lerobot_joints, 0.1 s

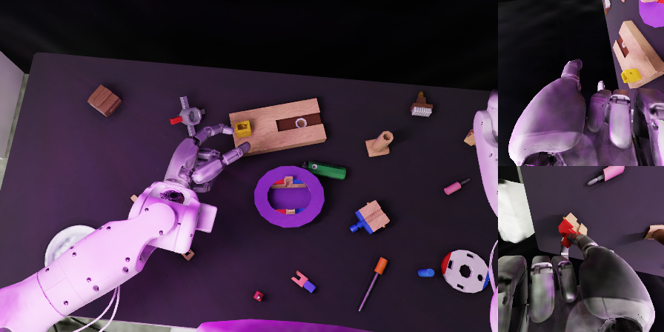R joints 72 -32 29 39 -127 40 -20, 604 -429 86, -18 -29 -94, -84 55 -1, 6, tips -40 -88 194, -39 -102 194, -24 -78 97, -4 -79 90, 16 -86 80. L joints 37 -52 33 110 -39 -41 -23, 489 101 166, 48 -85 -23, 58 50 -64, 59, tips -51 67 197, -50 137 198, -24 82 99, -5 83 92, 16 87 82. Camera 238 50 953, 26 3 -97, 11 -99 0
{"right_j1.pos": 71.6, "right_j2.pos": -32.5, "right_j3.pos": 28.6, "right_j4.pos": 39.0, "right_j5.pos": -127.0, "right_j6.pos": 39.8, "right_j7.pos": -19.9, "right_grip.pos": 7, "right_thumb_x.pos": -40.4, "right_thumb_y.pos": -87.8, "right_thumb_z.pos": 193.5, "right_index_x.pos": -39.5, "right_index_y.pos": -101.5, "right_index_z.pos": 194.1, "right_middle_x.pos": -24.5, "right_middle_y.pos": -78.1, "right_middle_z.pos": 96.7, "right_ring_x.pos": -3.5, "right_ring_y.pos": -79.3, "right_ring_z.pos": 90.3, "right_little_x.pos": 15.7, "right_little_y.pos": -86.0, "right_little_z.pos": 80.0, "left_j1.pos": 37.3, "left_j2.pos": -52.0, "left_j3.pos": 32.7, "left_j4.pos": 109.5, "left_j5.pos": -39.2, "left_j6.pos": -41.1, "left_j7.pos": -23.2, "left_grip.pos": 60, "left_thumb_x.pos": -50.6, "left_thumb_y.pos": 66.6, "left_thumb_z.pos": 197.4, "left_index_x.pos": -49.8, "left_index_y.pos": 137.4, "left_index_z.pos": 197.6, "left_middle_x.pos": -24.4, "left_middle_y.pos": 81.7, "left_middle_z.pos": 99.0, "left_ring_x.pos": -4.6, "left_ring_y.pos": 82.8, "left_ring_z.pos": 92.3, "left_little_x.pos": 15.7, "left_little_y.pos": 87.2, "left_little_z.pos": 81.8}

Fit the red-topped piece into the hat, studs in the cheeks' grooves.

{"right_j1.pos": 72.1, "right_j2.pos": -33.6, "right_j3.pos": 29.2, "right_j4.pos": 41.5, "right_j5.pos": -126.4, "right_j6.pos": 41.8, "right_j7.pos": -20.8, "right_grip.pos": 0, "right_thumb_x.pos": -40.5, "right_thumb_y.pos": -87.6, "right_thumb_z.pos": 193.6, "right_index_x.pos": -39.5, "right_index_y.pos": -101.5, "right_index_z.pos": 194.1, "right_middle_x.pos": -24.5, "right_middle_y.pos": -78.1, "right_middle_z.pos": 96.7, "right_ring_x.pos": -3.5, "right_ring_y.pos": -79.3, "right_ring_z.pos": 90.3, "right_little_x.pos": 15.6, "right_little_y.pos": -86.0, "right_little_z.pos": 80.0, "left_j1.pos": 37.3, "left_j2.pos": -52.0, "left_j3.pos": 32.7, "left_j4.pos": 109.5, "left_j5.pos": -39.2, "left_j6.pos": -41.1, "left_j7.pos": -23.2, "left_grip.pos": 62, "left_thumb_x.pos": -50.5, "left_thumb_y.pos": 66.9, "left_thumb_z.pos": 197.4, "left_index_x.pos": -49.6, "left_index_y.pos": 136.9, "left_index_z.pos": 197.6, "left_middle_x.pos": -24.4, "left_middle_y.pos": 81.7, "left_middle_z.pos": 98.9, "left_ring_x.pos": -4.7, "left_ring_y.pos": 82.8, "left_ring_z.pos": 92.3, "left_little_x.pos": 15.7, "left_little_y.pos": 87.2, "left_little_z.pos": 81.8}
